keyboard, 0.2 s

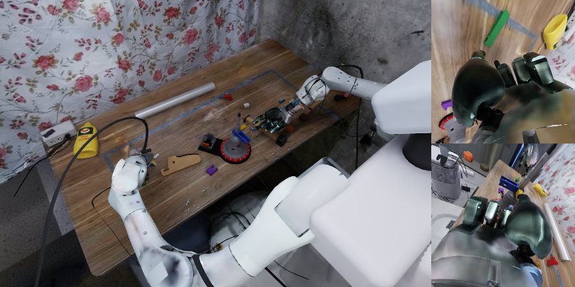R 160 863 722, -97 0 -22, -1 -100 6, 27, tips 42 -138 243, 43 -174 242, 37 -138 147, 59 -137 142, 72 -143 123. L -281 919 521, -26 96 -10, -18 5 98, 33, tips -34 150 231, -32 193 230, -9 153 138, 12 156 132, 27 165 118. Camera 1002, 0 81 59, 100 0 0

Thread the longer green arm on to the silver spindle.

R> z2 L> a18 f13 s4 k1 q2 l1 z3
